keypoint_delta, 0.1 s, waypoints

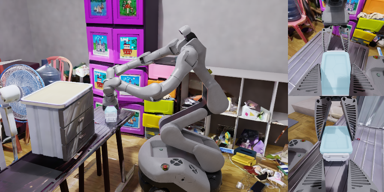R -261 816 1909, 6 74 -67, -100 1 -9, 75. L -254 777 1836, -6 77 64, 100 0 9, 95. Base. Camera 862, 0 34 94, 100 0 0

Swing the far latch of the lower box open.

R501499498503500501494500500 L499500499493499501512501504 B500501500
